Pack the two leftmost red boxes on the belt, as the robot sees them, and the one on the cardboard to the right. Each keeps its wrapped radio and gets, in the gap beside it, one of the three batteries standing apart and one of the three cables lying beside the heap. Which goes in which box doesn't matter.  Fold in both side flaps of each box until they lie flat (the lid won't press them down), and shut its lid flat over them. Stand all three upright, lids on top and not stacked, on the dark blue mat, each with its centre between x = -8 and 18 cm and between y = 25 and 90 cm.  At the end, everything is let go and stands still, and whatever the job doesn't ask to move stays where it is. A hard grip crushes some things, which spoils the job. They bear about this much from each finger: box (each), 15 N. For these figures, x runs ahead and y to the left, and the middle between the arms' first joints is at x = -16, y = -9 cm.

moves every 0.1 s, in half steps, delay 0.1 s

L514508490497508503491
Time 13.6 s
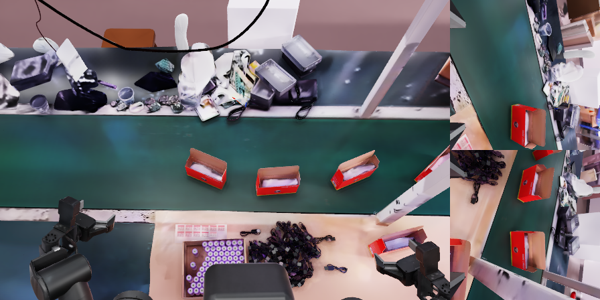C563 R617773313473560575594500534107e582754205 L403773343533559574591499460107e421763231

L528514479493516506491
L552526460489530513474
L570536448483540516479
L581546437480546517465
L585546434480548519475
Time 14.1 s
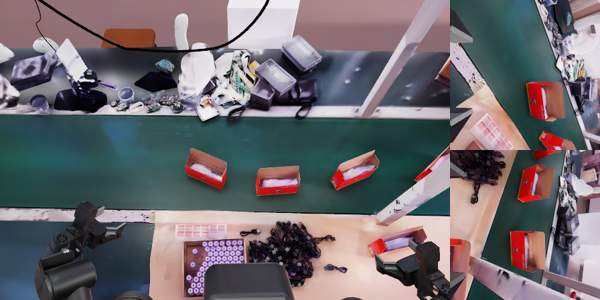C563 R617773313473560575594500534107e582754205 L416779333544570556577503436074e416757225

L586546432483552516470
L588542431487554514481
L586540430488554509480
L586536430491554504488
L582534431494554501491
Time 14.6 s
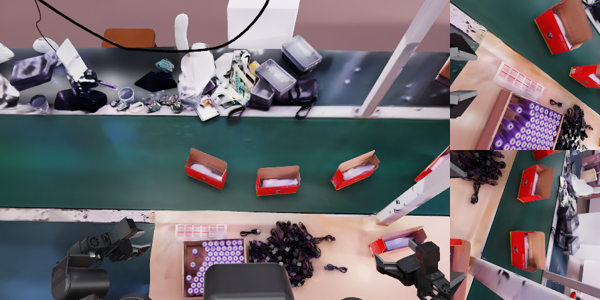C563 R617773313473560575594500534107e582754205 L438789316555580524538502408036e407748219

L580532431495556497500
L576532432497554495500
L573528435497552495500
L562524442497544495500
L553520454499538496500
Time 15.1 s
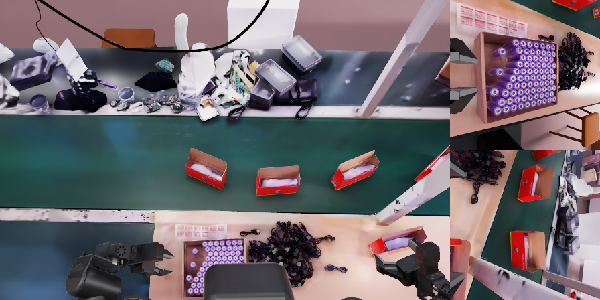C563 R617773313473560575594500534107e582754205 L458796300562578495492500400032e401744220

L536514469499526496500
L524508480500518498500
L512504491500510500500
L503502497
hold
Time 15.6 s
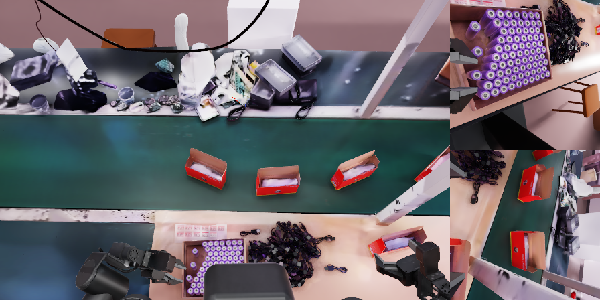C563 R617773313473560575594500534107e582754205 L463798295562577486478500403032e399744223

hold
hold
L516510496
L533518492
L539520490
L535518493
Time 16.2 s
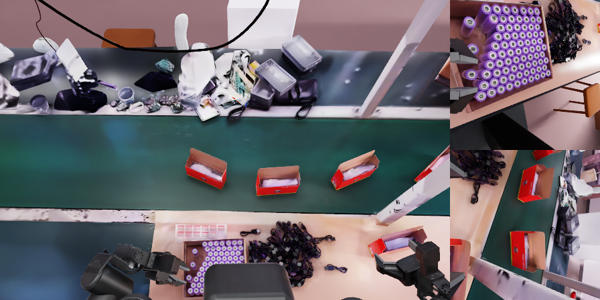C563 R617773313473560575594500534107e582754205 L468801294561578485477500403032e400745224

L522524497
L512530499
L506530499
L504528499
L502516501500498498475
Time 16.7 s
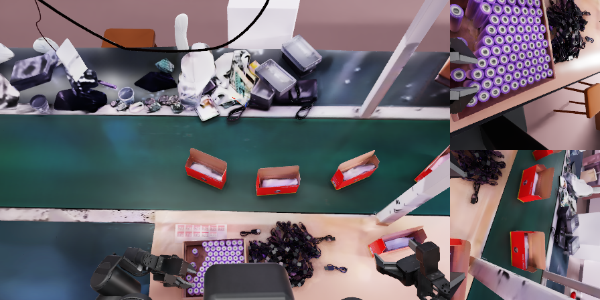C563 R617773313473560575594500534107e582754205 L471808293562577485477500403032e402747225

L500504502500498498475
L502502500500498498484
L501502498500500500491
L501502498500500500491
L501502498500500500490
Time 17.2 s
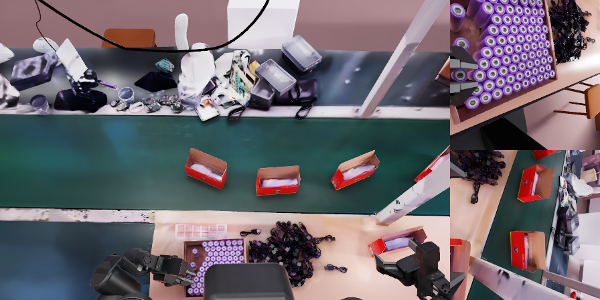C563 R617773313473560575594500534107e583754205 L470808294562577486478500403018e402747225

hold
hold
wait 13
R476504502496492501493 L501476498
R451510502492486502493 L501450498
R412516503486474503481 L502420501
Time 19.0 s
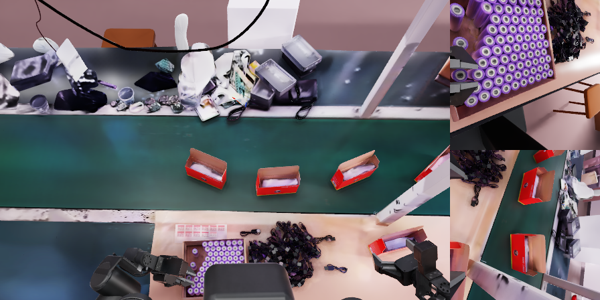C563 R613774313470562572592501538102e585752205 L471803293562577485478499403018e402747224

R384522504483464504484e552468487 L500406502
R369524505483460504475e565468498 L499416513500498498490
R369528501481460505483 L497432521500494498490
R365526504481460507476 L493450549499486494490
R368522506483460504484 L495460571496480491490
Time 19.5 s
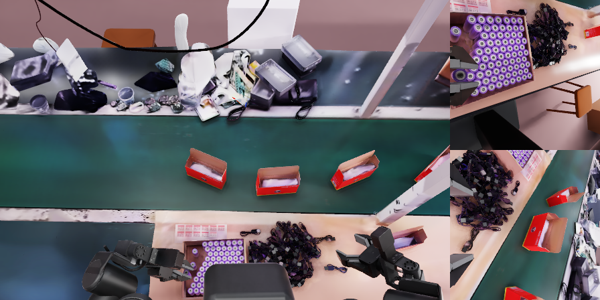C563 R581780314446570547575514565068e597748208 L470785297565575486482497402018e401747228

R368520506486460503479 L488464604493472489490e496526575
R368520506490460502486 L489460624490466486490e498526593
R367520504494462501484 L484468638494466491490
R367520504496462501490 L489474639499466494490
R367522504498464500488 L491484638500466500490
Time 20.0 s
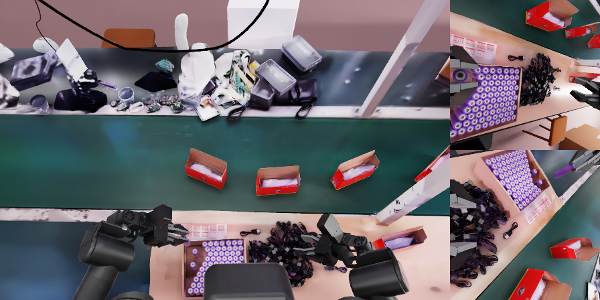C563 R548786315434572520550522584041e608752228 L467778327573569501511490401018e403754247

R369522505501464498493 L491492638503466505490
R369520501505466497493 L491502638507468511490
R370520501510466498500 L494508635505468513490
R368518499512466499500 L495508621505472513490
R368520499514468497500 L498506608507476511490
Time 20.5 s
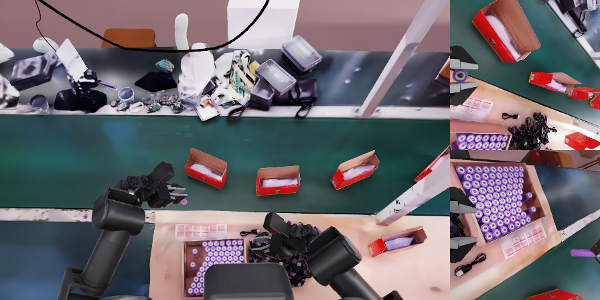C563 R516792315432573505524516596032e603758253 L463780361562575524541496409018e409756269

R366520500516468496500 L498504577504484509490
R368520497516468496500 L500502549501490506490
R382518498514472497500 L500498527
R397516499514476497500 L502498508
R428512501510482498500
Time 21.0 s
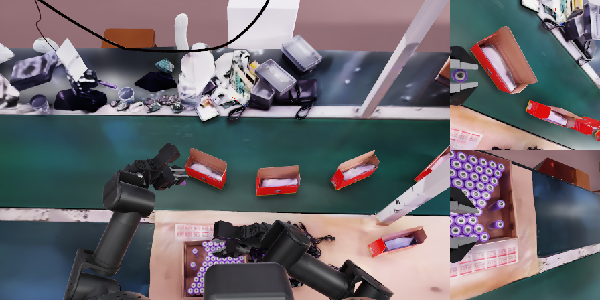C563 R485797315434575498499503600032e589762271 L463781372556577531549499413018e413756279

R451506500506488499500
R478504501504494499500
R492500500
hold
hold
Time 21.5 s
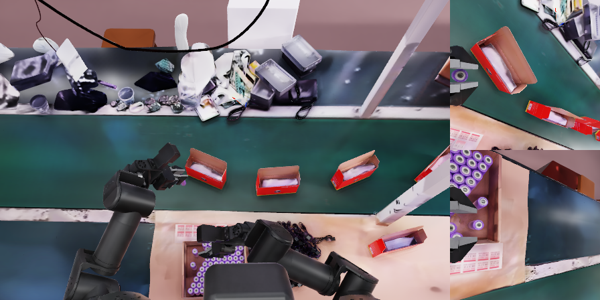C563 R479798315435576496494500600032e582763276 L463781372556577531549499413018e414755280

hold
R481510498 L511502526
R462518497 L518506549
R455518492 L527508570
R464518494 L529510577
R479524497 L524506564
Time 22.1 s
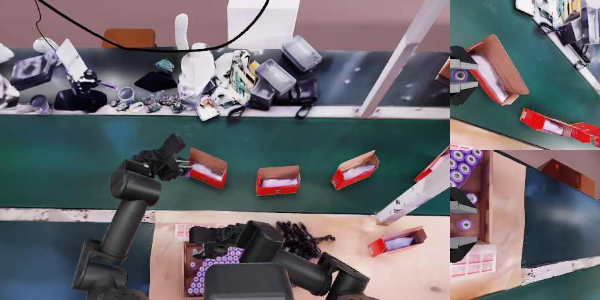C563 R472802315435576496494500600032e578764276 L468783385556577531549499413018e419754288

R489530498 L516504548
R495534497 L501506539
R497532497 L490508535
R499518496498500500475 L478506526
R499506496498500500475e504496509 L475502516
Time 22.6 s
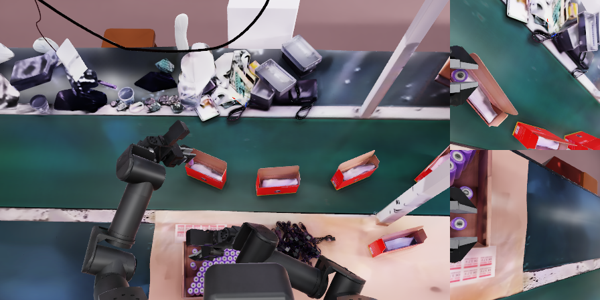C563 R470809314435576496493500600023e576765275 L468785394556577531549500413018e423751295

R498500499500500500484e505494513 L493508504
R503500503501500498490 L509516496
R502500501500500498490 L514522490
R500500500500500500490 L510522491
L501520494
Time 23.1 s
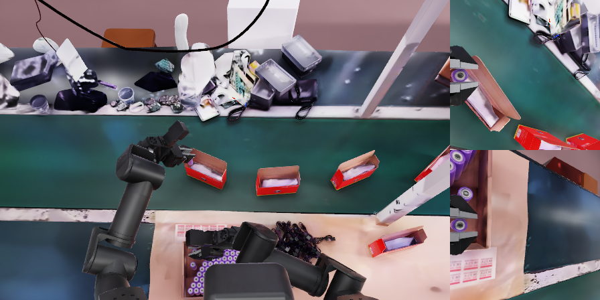C563 R470809314435576496493500600018e576764276 L468788394556577531550500413018e424751295

L497520495
L493526496
L493532496
L495540497
L499546496
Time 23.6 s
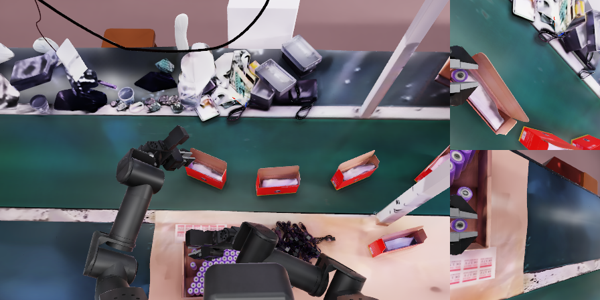C563 R470809314435576496494500600018e577764277 L467795394555577531549500413018e424753294

Re507494511 L499544496
Re507494513 L499540496
L500522498
L501508498
hold
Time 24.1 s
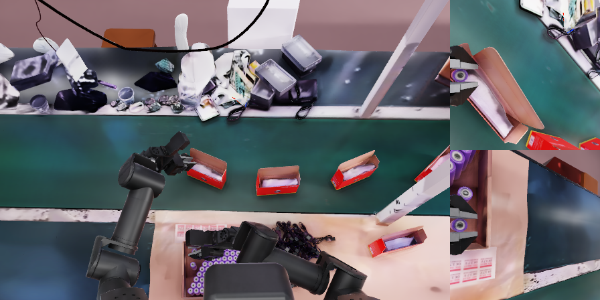C563 R470809314435576496493500600018e577763278 L467802393555577531549500413018e426754293

hold
hold
R500472500 L500502500500500500514
R500444500 L500500500500500500507
R497416503
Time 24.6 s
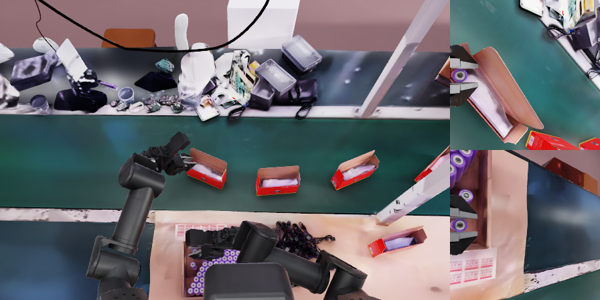C563 R471804314436577495494501600018e577763279 L467802393556577531549500413025e426754293

R495402503
R505412503 L500480500
R519430503503500505490 L500458500
R554458501504500507490 L505444495502504500500
R580476499504500507490 L509444487502508500500
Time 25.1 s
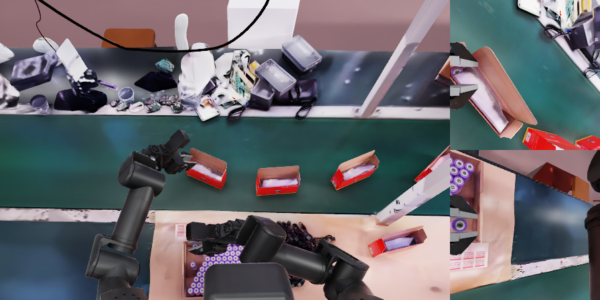C563 R475786314433574496493499600018e583759281 L468795392556577530548499413024e424754292

R612486495502502510490 L522458466501518498511
R631482495505502513490 L535470450501526496511
R643486496505504511490 L553480423499538494522
R643486494505502511490 L567478405501548494517
R643488494505502511490 L576490397500550490522
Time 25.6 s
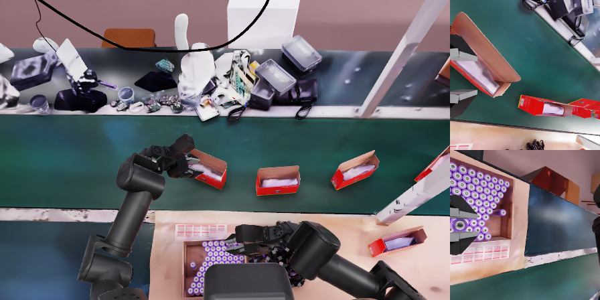C563 R507781313425566499493493600018e611750262 L479786377566574513522498403047e421754289

R645490495504504509490 L578504397499548486515
R647494495501506506490e577396403 L577528401496544484514
R649498494501506504490e557396414 L576546405495542481508
R648500491499506502490 L575566412492536477505
R648504489498508499490 L571578419490530476500
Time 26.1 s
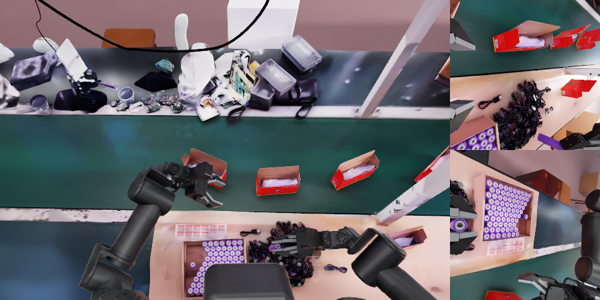C563 R543777311420560503496490599018e630729238 L499793353577561484482496402067e423758284

R648504489497508497490 L561576429491524480500
R646504489498510499490 L553568440491522482500
R644504492497512497490e477508438 L537548458493516487500
R644504492497514495490 L524532473496510493500
R645502493496514493490 L512512491499504496500
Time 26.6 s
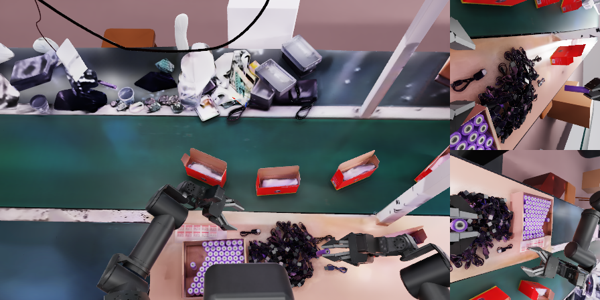C563 R579777307422562506501492600018e629722223 L511808340581548467465495407067e432763282

R644506492496514491490 L505504497
R642508490495514489490
R641508488493514489490
R643508488493514489490 Le489494507
R644508490495514487490 Le488492509
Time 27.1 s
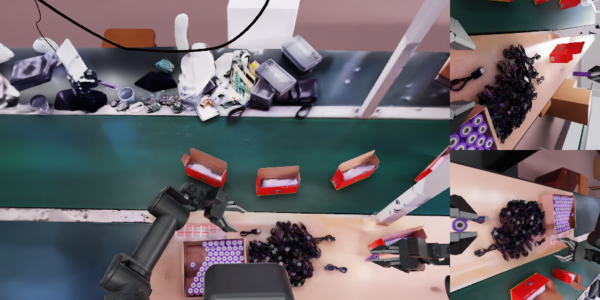C563 R615779304429570509511498599018e629721222 L513808339582547466465495407067e432763282

R630506491495512489490 L496502501
R617504492496510491490
R585502496498508492490
R557502498499506494490e517472527
R527502500e514474517
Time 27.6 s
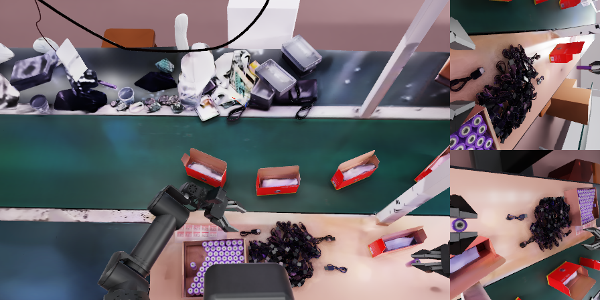C563 R641780302436575513519499598018e632719228 L512808339581548466464495407067e431762283

R509504496
hold
hold
hold
R486502520 L511514495
R470506538 L522530490
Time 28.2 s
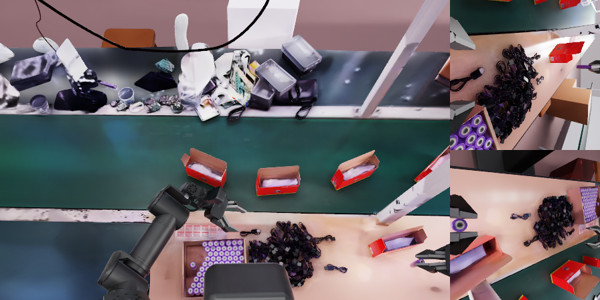C563 R641781303436576512520500598018e634716231 L512809339581548467465495407067e432762283

R453508553 L529536485500500498500
R447510560 L528536487
R455508550 L516536490
R464506538 L511536493
R464508523 L504530499
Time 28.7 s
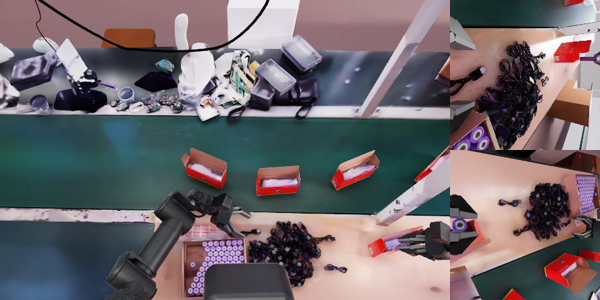C563 R630783315436576512519500598018e635715235 L517819337582547467465495406067e437763284

R461508516 L504526499
R464504505 L499512502500500498480e500492516
R470502495 L496500501500500498480e491492513
R493510498 L490500500500502502466
R515518503 L494500499500502502476
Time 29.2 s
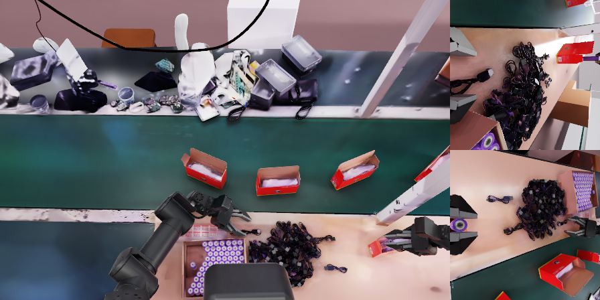C563 R623785317436576512519500598018e635715235 L517821338582546467465495406042e438762287

R517518504 L496502499499502502465
R511516503 L498502499498502500475
R503516497 L500502498500500500486
R499518494 L500502498500500500490
R497522495 L499502496500500500490
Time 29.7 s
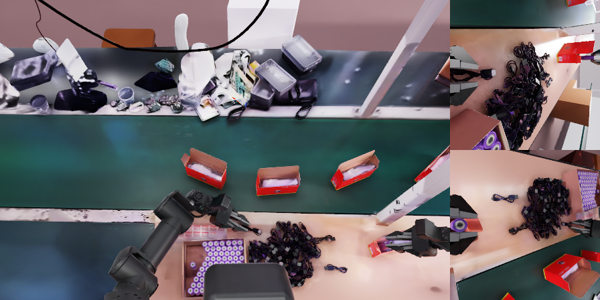C563 R625790317436576512519500598018e635715238 L516821338582547466465495407018e437761287

R499528494 L500502498500500500490e489494507
R499536496 Le489494507
R500542500
R502538500
R502532501
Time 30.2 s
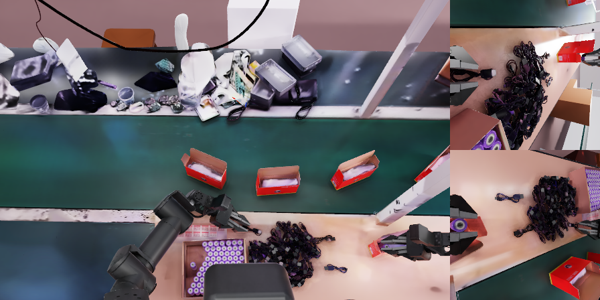C563 R625799316436576512519501598018e635717241 L516821338582547466464495407018e437761288

R501518504
R499506502
hold
hold
hold
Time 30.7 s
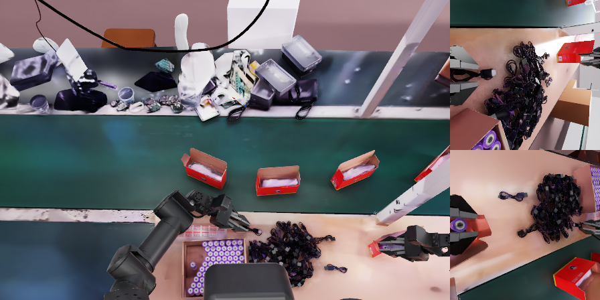C563 R625801316436576512519500598018e635719242 L516821338582547466465495407018e435761288

R498500500500500500514 L500476498
R498500500500500500506 L500450498
L499412506507504502490
L495394512512506505490
R500476500 L482404527527514516490
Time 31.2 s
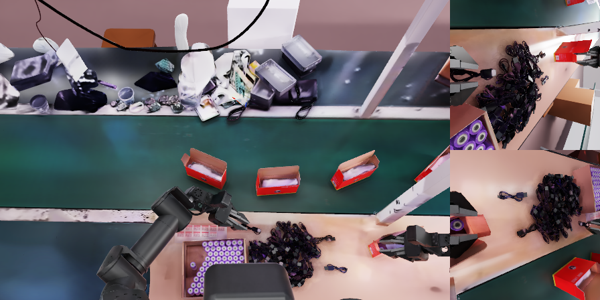C563 R625801316436576512519500598024e635718241 L515808338579551466464495407018e428758287

R500452500 L470424538539522525490
R491442490500496508500 L468436545544524528490
R480446478498496517500 L465444543543524531490
R461460460495494530508 L465448543543524533490
R445468445495492540508 L466446545545526532490
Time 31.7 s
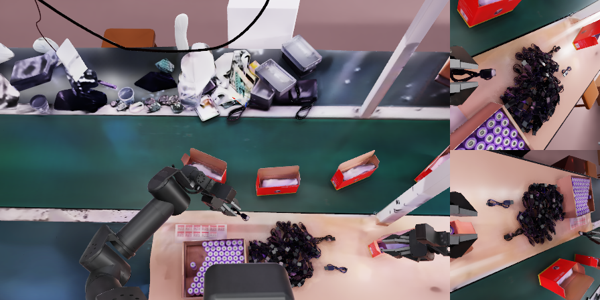C563 R620788312426567509515504599025e634716236 L504795348553581477444513418018e420749295

R432520440500502527510 L463448544543526531490
R421564445503510512506 L463450544543528531490
R428586458505514495500 L461454544543530531490
R444596474508516482500 L462458546542532529490
R461570483506512484500e474526459 L459464549541534525490
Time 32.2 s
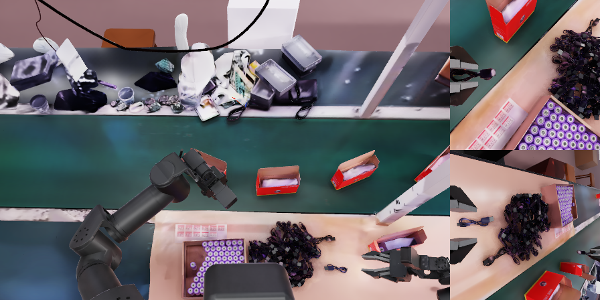C563 R605803302425563519524499597035e630722226 L493785360524597502421520442018e416739302

R472546488502508491500e478522470 L457468550539538523490
R485518499501506496500 L453476551536540522490
R494502501 L449480554536542522490
L445490555531544519490
L447496554527548516490
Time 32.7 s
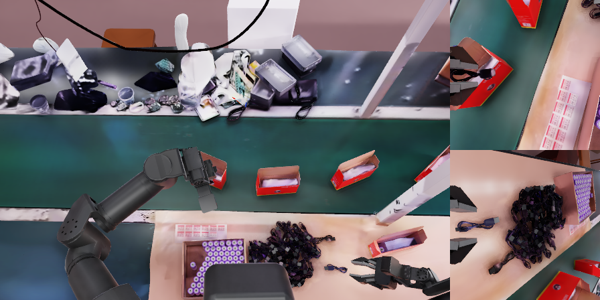C563 R601809300429566522528498596035e627725221 L481782373510595528403516483018e411729306

L443502555524550515490
L445502555524550515490
L452502549521542511490
L462500540517536510490
L474498527512524507490
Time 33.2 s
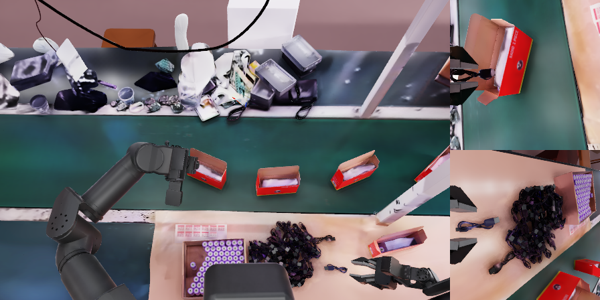C563 R601809300429566522528498596035e627725221 L467784385514589542403503526018e408722308

L484496518507516504490
L496496507504510501490
L500494502
L506494499
L508494500
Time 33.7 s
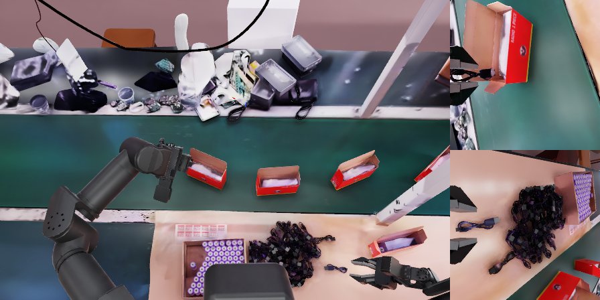C563 R601809300429567522528498596035e627725221 L464785388515588544405500532018e407720308

L508494500
L508494498
L506496499
L502496501
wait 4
R490516502 L508514515501500504490
R479530505 L513528530502502508490
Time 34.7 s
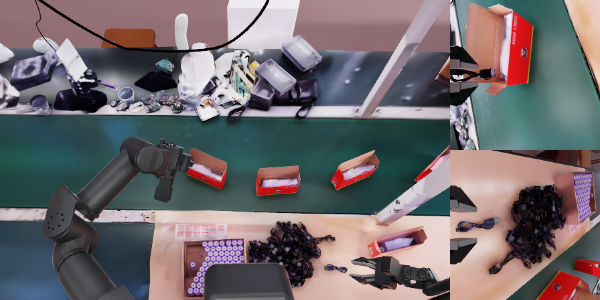C563 R600810300429567522528498596035e626726221 L465785389515588545406499533018e408720309

R475536506 L514534525502502508490
R477536508501500498500 L507528519501500506490
R487536505 L502526510
R493534504 L501526504
R497530503 L499526502
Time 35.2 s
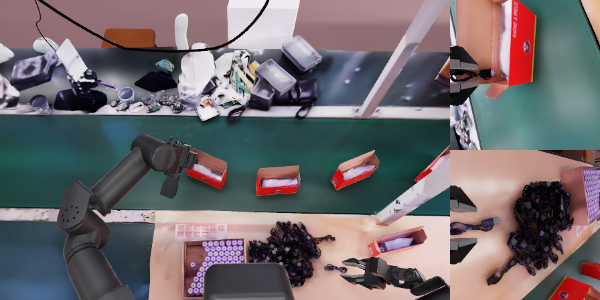C563 R596819301429567522528497596035e625731223 L468791394512588546406495534018e414722312

R499524502 L497526505
R500512502500500500471 L497528505499500504490
R502502501500500500471 L500532502502500508490
R502500501500500500481 L503536497502500510490
R500500502500500500490 L505538495502500510490
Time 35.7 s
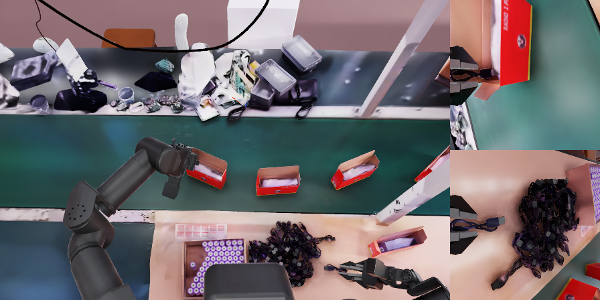C563 R596822301429567522528498596017e624734225 L468798395508588547406490534018e417724313

R500500502502500500490 L505538495502500510490
R500500502502500500490 L503536495502500510490
L501522496
L499510496
L498504499
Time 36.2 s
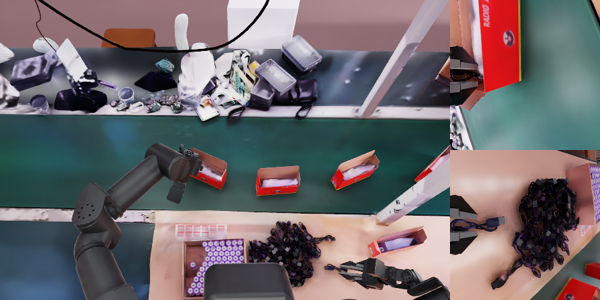C563 R596822301429567523528497596017e624734225 L469803394503587549407484534018e419727313

L498504499
L498504499
hold
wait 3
R500474500 L502500500500500500514
R500446500 L504500499500500500507
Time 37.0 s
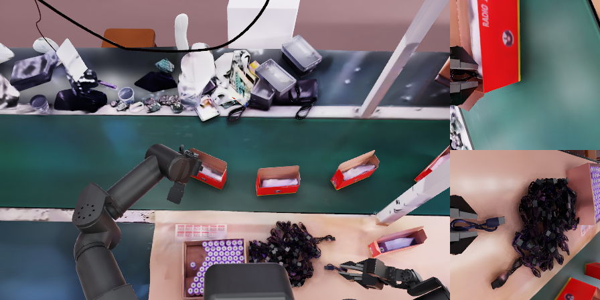C563 R596820301429567523528497596017e625730223 L469804394503587549407484534019e419727313

R508412498501494487490 L504500499
R513390495504490476490 L503500497
R519404495507482461490 L506488499
R527432493510478448490 L504476499
R526442498511478446490e488464458 L505470503499500496517
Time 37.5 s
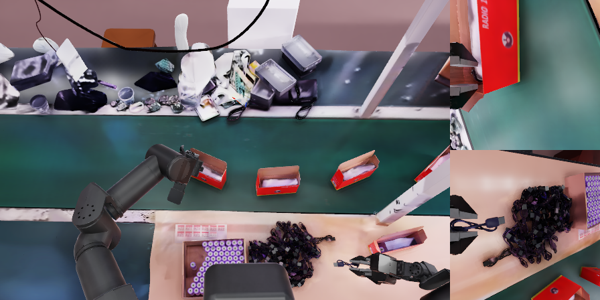C563 R601799302448583520515485598017e628715215 L469802393503587549407484534024e419726313

R525446500512478448490 L505472505498502492517
R526446504512478450490 L510480508497504486540
R525448502512476448490 L515488509493506481540
R525454502514474449490 L508494508494504485540
R523458503515470453490 L504494507497502488540
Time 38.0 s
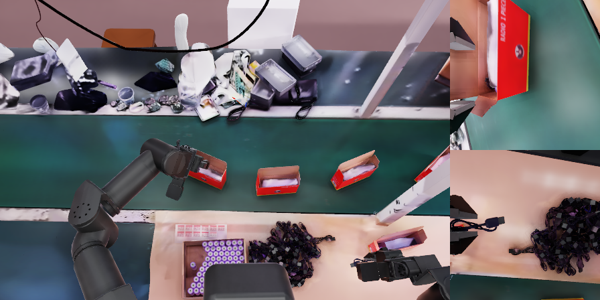C563 R609786303489596525483474595017e625708208 L472799395515588544407497538079e418724313

R526466504514466455490 L503496503499502494528
R526472506514464457490 L497496505500500500515
R527480508516460463490 L499496502
R524484506516456465490
R529490507515454468490
